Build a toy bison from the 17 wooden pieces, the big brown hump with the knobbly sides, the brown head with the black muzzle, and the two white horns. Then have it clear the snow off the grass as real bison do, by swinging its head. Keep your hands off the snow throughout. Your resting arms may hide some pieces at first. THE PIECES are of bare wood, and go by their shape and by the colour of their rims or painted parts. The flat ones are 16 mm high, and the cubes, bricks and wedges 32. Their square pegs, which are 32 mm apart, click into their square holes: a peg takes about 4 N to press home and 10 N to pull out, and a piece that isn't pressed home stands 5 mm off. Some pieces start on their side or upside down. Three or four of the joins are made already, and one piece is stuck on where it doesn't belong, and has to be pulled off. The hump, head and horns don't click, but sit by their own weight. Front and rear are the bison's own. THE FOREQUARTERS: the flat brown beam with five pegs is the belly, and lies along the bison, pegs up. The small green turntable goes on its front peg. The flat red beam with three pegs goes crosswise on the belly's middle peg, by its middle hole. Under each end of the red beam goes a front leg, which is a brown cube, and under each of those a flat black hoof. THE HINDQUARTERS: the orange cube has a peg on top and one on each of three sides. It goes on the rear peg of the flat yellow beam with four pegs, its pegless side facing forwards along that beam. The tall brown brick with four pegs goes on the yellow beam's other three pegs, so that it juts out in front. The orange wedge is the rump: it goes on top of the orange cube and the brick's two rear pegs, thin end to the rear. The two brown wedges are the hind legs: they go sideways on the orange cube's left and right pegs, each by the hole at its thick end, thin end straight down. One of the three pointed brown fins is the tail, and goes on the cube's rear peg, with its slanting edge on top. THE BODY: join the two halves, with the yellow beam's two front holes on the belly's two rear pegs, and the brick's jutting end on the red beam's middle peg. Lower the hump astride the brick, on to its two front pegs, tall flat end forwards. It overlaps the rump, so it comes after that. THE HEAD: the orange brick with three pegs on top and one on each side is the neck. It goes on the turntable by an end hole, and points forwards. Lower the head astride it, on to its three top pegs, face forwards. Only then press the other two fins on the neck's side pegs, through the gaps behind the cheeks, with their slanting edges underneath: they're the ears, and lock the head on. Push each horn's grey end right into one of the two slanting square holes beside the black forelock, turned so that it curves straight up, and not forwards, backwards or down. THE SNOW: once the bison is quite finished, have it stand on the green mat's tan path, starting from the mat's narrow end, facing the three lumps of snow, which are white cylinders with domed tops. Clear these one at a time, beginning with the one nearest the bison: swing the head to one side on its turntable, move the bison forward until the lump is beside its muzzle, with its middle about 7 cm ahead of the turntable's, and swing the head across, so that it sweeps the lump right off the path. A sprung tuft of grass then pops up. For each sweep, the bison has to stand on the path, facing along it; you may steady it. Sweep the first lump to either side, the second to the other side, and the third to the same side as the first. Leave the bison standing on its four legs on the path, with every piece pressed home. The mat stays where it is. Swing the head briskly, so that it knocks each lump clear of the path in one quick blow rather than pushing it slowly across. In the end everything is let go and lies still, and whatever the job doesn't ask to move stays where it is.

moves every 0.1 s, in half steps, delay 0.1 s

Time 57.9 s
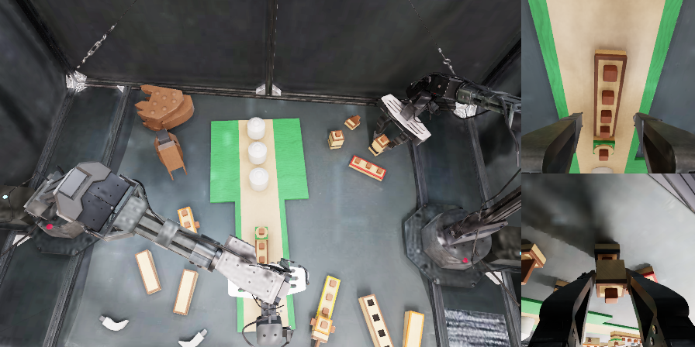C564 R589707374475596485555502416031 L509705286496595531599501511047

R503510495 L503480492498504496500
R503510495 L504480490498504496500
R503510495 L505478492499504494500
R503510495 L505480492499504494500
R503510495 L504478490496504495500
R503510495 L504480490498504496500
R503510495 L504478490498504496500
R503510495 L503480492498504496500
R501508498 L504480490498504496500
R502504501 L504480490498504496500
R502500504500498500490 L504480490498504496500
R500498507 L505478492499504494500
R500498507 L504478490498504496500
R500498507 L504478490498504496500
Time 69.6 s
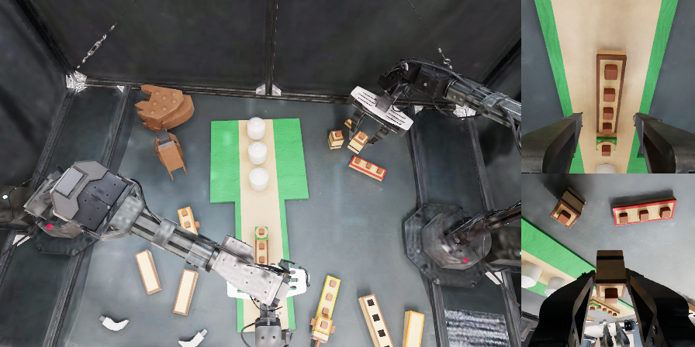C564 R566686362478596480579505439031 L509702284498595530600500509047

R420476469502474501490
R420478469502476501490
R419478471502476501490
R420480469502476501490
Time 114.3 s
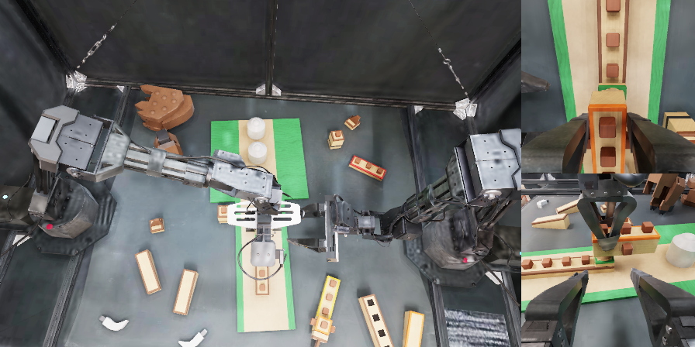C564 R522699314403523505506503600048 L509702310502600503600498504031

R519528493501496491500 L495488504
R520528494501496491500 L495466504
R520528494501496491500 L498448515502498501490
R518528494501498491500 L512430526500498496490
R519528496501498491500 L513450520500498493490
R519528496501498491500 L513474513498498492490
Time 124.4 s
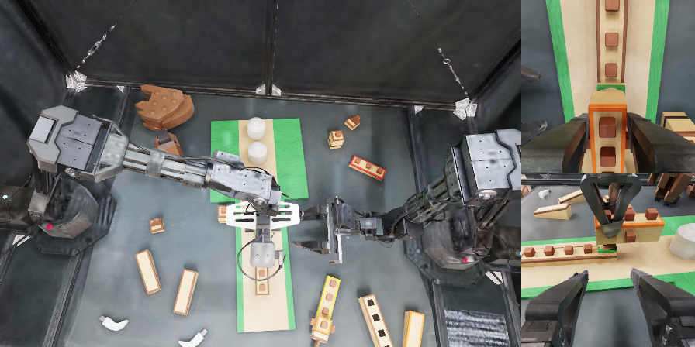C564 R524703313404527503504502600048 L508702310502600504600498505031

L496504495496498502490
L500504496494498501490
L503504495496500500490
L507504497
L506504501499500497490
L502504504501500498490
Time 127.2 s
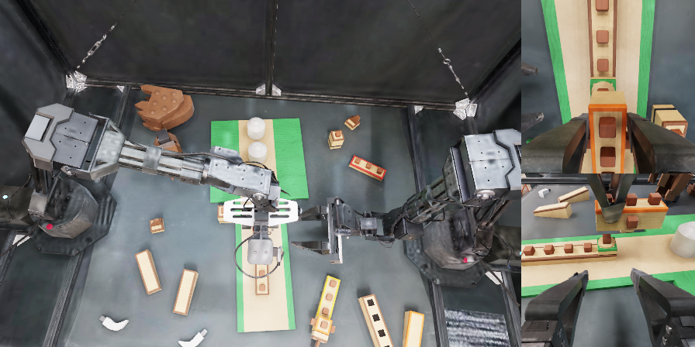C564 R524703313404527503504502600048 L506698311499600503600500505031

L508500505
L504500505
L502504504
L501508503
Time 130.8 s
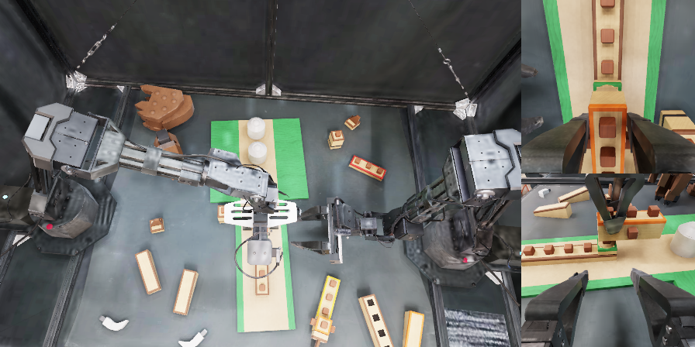C564 R524703313404527503504502600048 L508702311503600503600497505031

L499508497
L497508498
L497508498
L499508497
L497508498
L497508498
L498508496
L497508498
L497508498
L497508498
L497508498
L497508498
L497508498
L497508498
L497508498
L495506497
L496504495
L497504493
L497506493497500501490
L499506494
L500504496500500500490
L502500501
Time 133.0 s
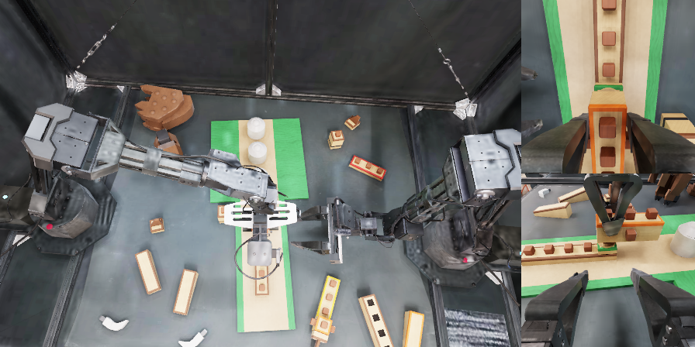C564 R524703313404527503504502600048 L508703310503600502600497505031

L502502504503500499490
L501500503
L498500503
L497498501
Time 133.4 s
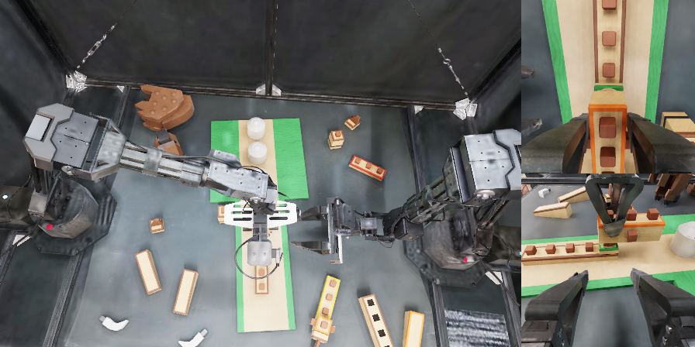C564 R524703313404527503504502600048 L508703311503600504600497505031

L496496500501500503490
L495494497
L496496495
L500496493497500501490
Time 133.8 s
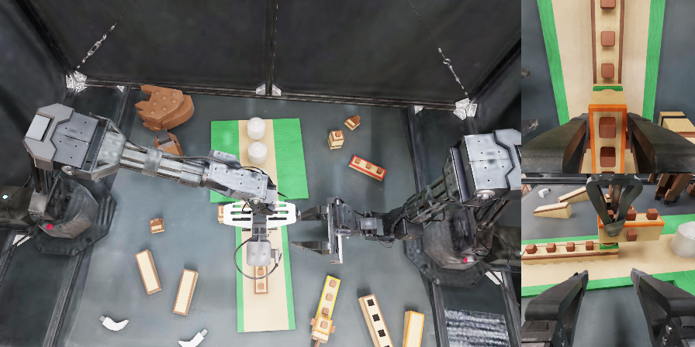C564 R524703313404527503504502600048 L507704311502600504600498505031

L503496492496500500490
L506496490
L508496491496500495490
L510494495
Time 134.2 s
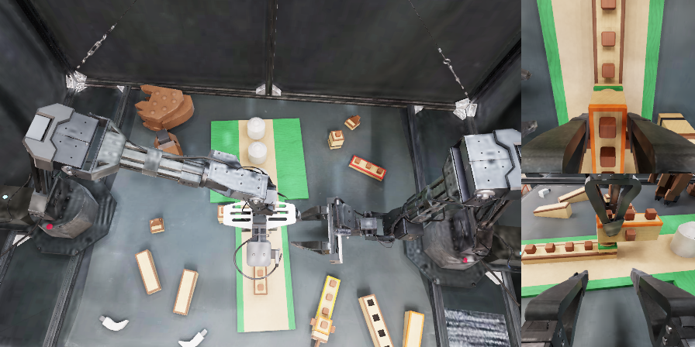C564 R524703313404527503504502600048 L507704311502600503600498506031

L511496497500500496490
L506496501
L506496506504502498490
L503496507
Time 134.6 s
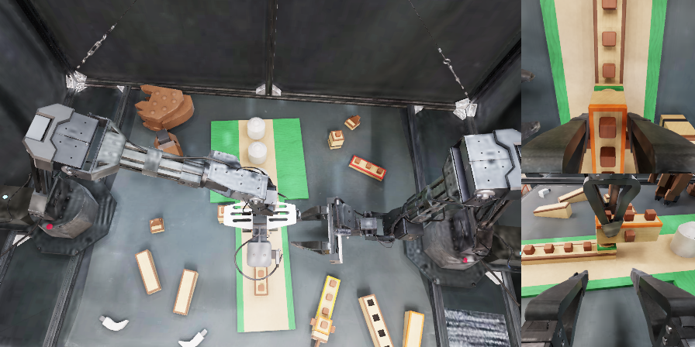C564 R524703313404527503504502600048 L507704310503600503600497505031

L501494506503500499490
L499496506
L495496504501500503490
L494496501
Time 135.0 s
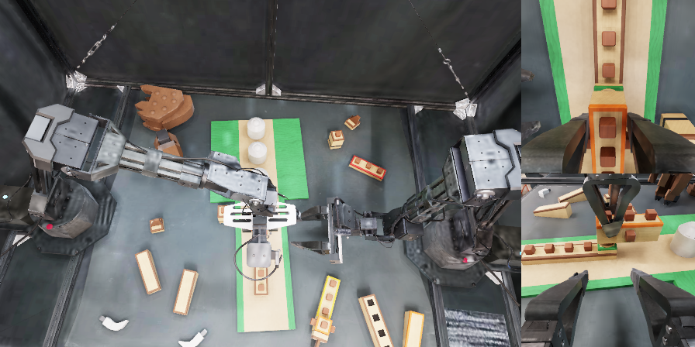C564 R524703313404527503504502600048 L507704310503600504600497505031

L495496497498500503490
L500496496496500500490
L504496493
L507496493495500497490
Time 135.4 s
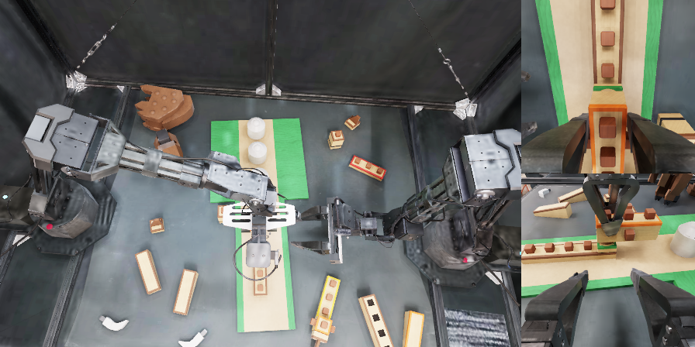C564 R524703313404527503504502600048 L506704310502600504600498505031

L508496495
L510496499499500494490
L512496503500500493490
L507496504500500496490
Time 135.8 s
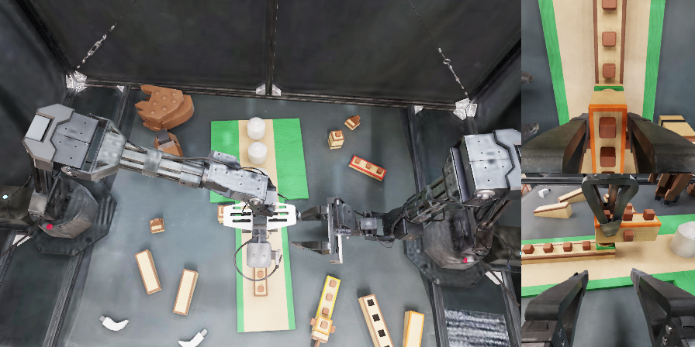C564 R524703313404527503504502600048 L507704310503600503600497505031

L499496506502500501490
L497498505
L500500504
L500502504
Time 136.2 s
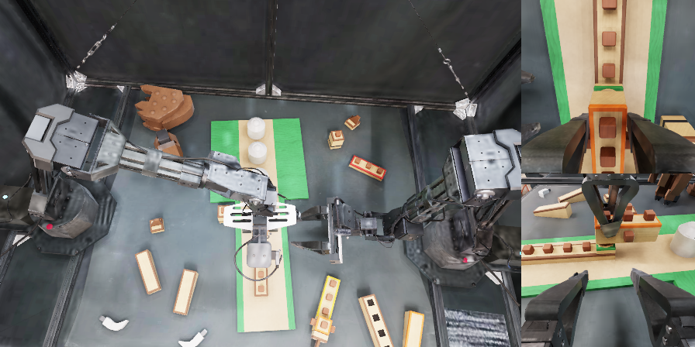C564 R524703313404527503504502600048 L507704310503600503600497505031

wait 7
L497508501
L496514502501500503490
L493518503
L492520502501500506490
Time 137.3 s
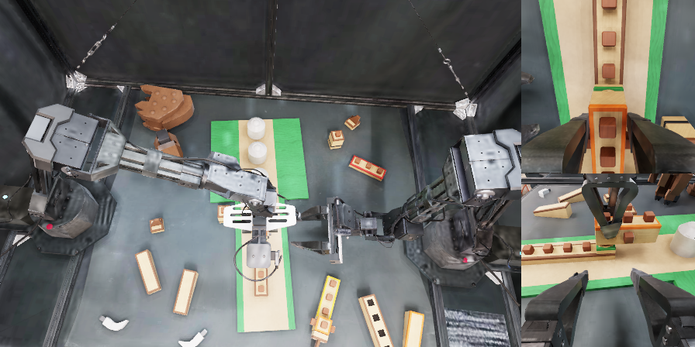C564 R524703313404527503504502600048 L507704310503600503600497505031

L492518502
L493516500
L494514501
L494514501
L494514501
L498508499
L503500499500500500490
L501500498
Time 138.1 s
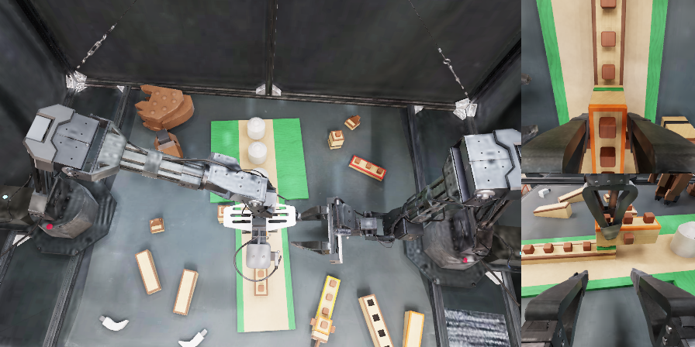C564 R524703313404527503504502600048 L507705310503600504600497505031

L501498498
hold
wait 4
L504498498
L503498499
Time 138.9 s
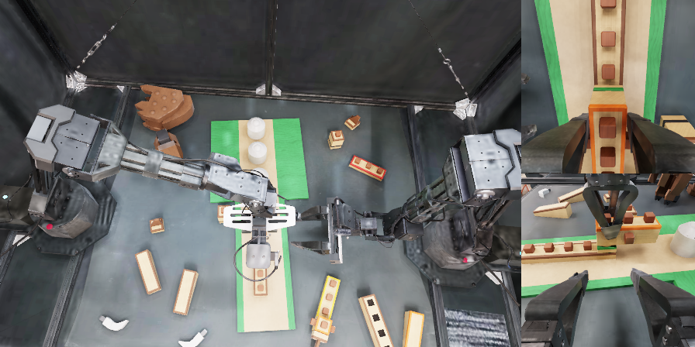C564 R524703313404527503504502600048 L507705310502600504600498505031

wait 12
L503498499
hold
hold
hold
hold
R511492512505504489500 L500500500498498499518
R527484524509506478500 L500500500498500499518
R537474535512506472500 L499470502498500499515
R541470540511508471500 L496440502
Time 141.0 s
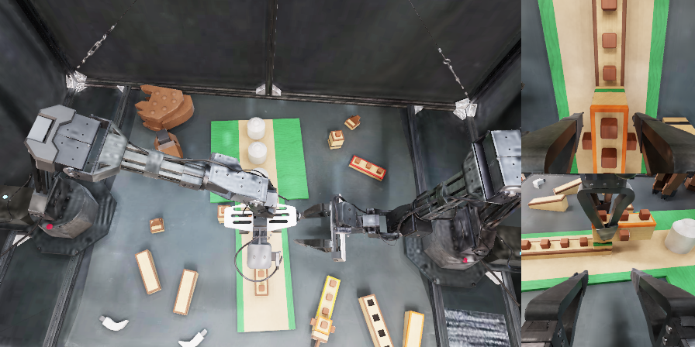C564 R527702315407535505505499600048 L507705310503600503600497505047

R545468542511508471500 L496416502
R547468541511508471500 L500400504
R550468545508510472500 L500424504
R550468545508510472500 L499454502
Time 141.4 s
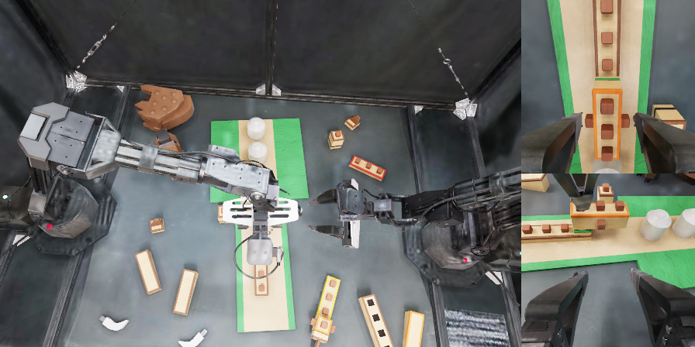C564 R535696322415551513510492599048 L507695310501600503600499505047

R548464549508512472500 L501472503
R543460548506510471500 L501476503
R540456549505512470500 L502482501
R540454549500512469500 L501486503
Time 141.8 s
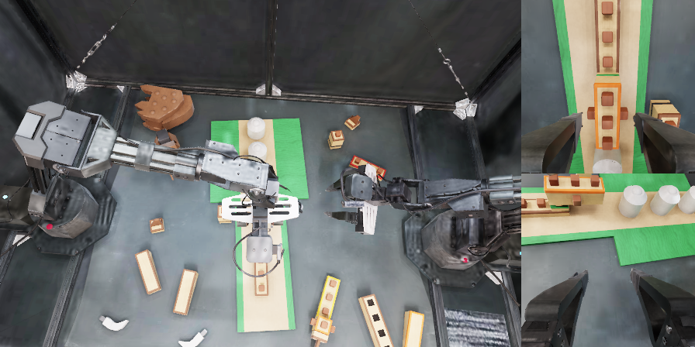C564 R545692330427566520513485598048 L507692310502600503600498505047

R540456546496512465500 L501486503
R540456546493512462500 L499490502
R536458541491510461500 L499492502
R532458539489510460500 L498494503
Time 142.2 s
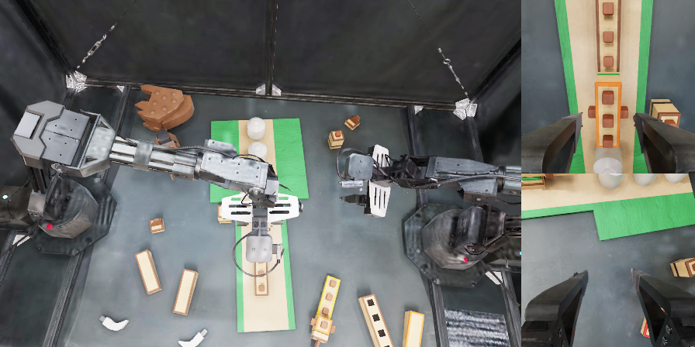C564 R554687337446581522516484597048 L507691310502600503600498505047

R528464534486508458500 L499494502
R525466532483506459500 L499494502
R522470528482504461500 L499494502
R519470526481504462500 L499494502
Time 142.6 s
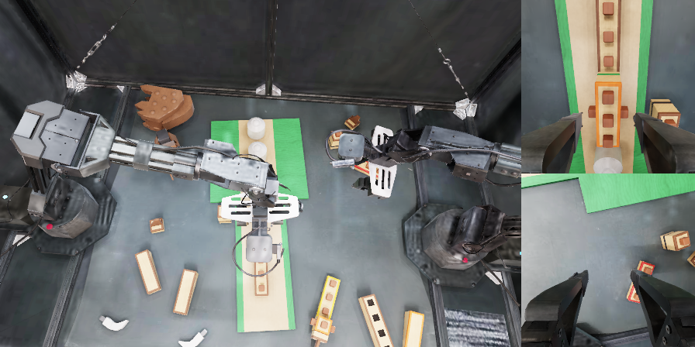C564 R560683342468593517517488598048 L507691310502600503600498505047

R526488538483512471500 L499494502
R536504548486522482500 L499494502
R544512558490526489500 L499494502
R543512560491524492500 L499496502
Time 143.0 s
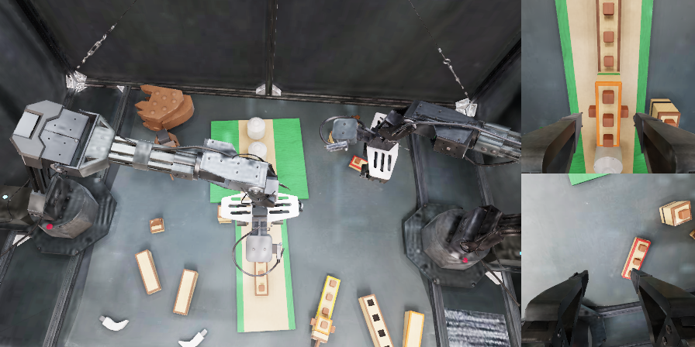C564 R567683349489599508524495597048 L507691310503600503600497505048

R541516559491522492500
R539520558491524492500
R522510540496516495500
R511516531496514495500
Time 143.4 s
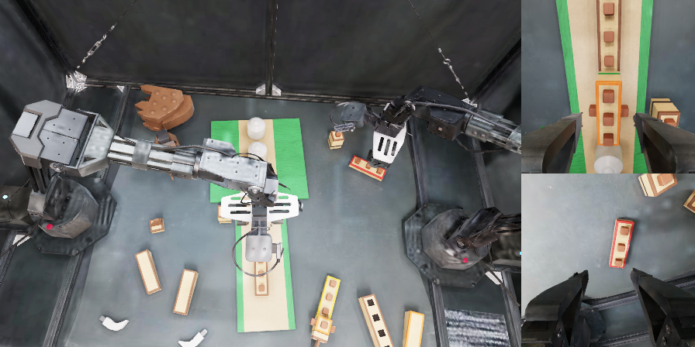C564 R576688357496600503539499592048 L507690310503600503600497505048

R506524525496514495500
R509526527496518495500
R505516522497512498500
R500516514498506499500
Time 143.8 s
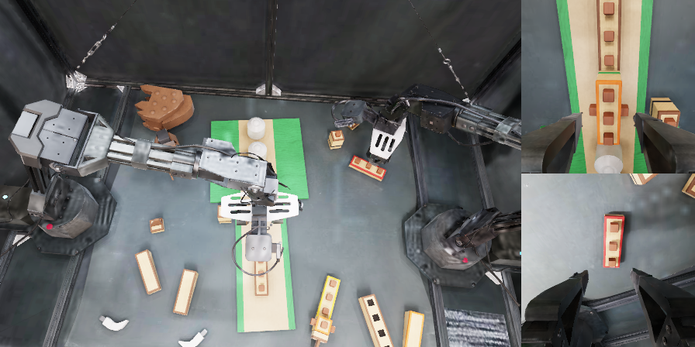C564 R579693361500600500546500589048 L507690310503600503600497505048

R496516510
R496518507
R498516503
R498516503
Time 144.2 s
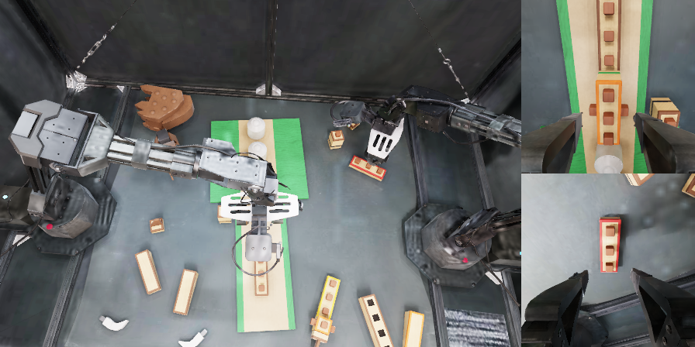C564 R579696362501600500547500588048 L507690310503600503600497505048

R499516502
R499516502
R499512502
R499508502
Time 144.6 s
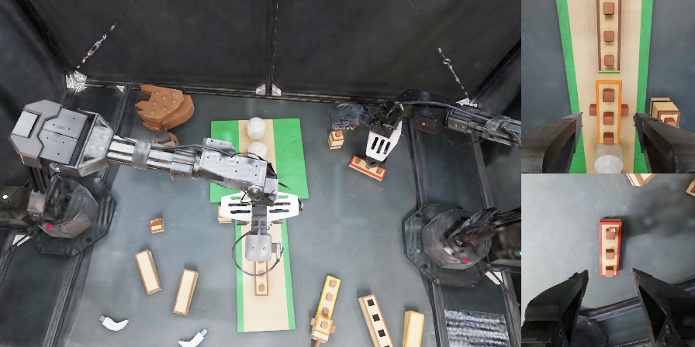C564 R579698362500600500548500588048 L507690310503600503600497505048

hold
hold
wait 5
R499516502
R500530500
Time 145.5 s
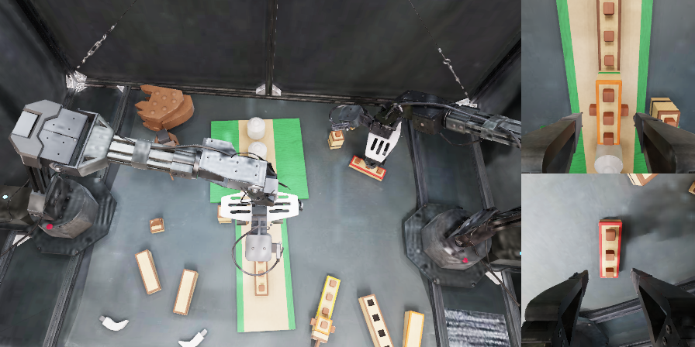C564 R579700362501600499548500588048 L507690310503600503600497505048

R503538499
R504528498
R504524498
R502522497
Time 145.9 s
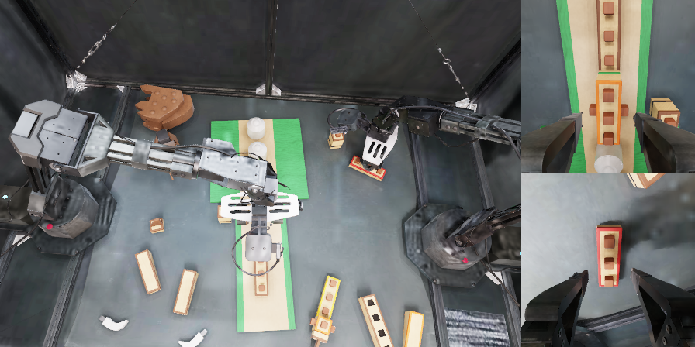C564 R579705363500600500548500588048 L507690310503600503600497505048

R502522497
R503520495
R502520497
R502520497
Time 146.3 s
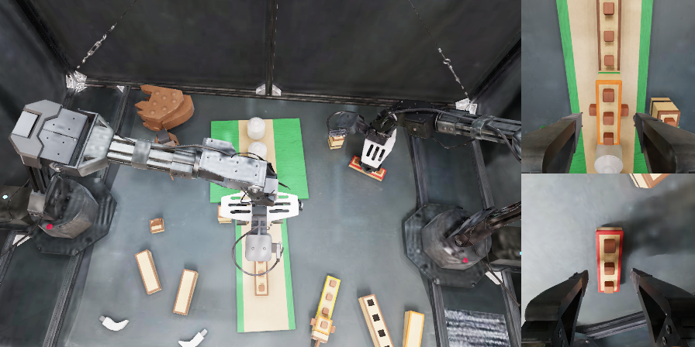C564 R579708363500600500548500588048 L507690310503600503600497505048

R502518497
R504512498
R502506497
R502504497
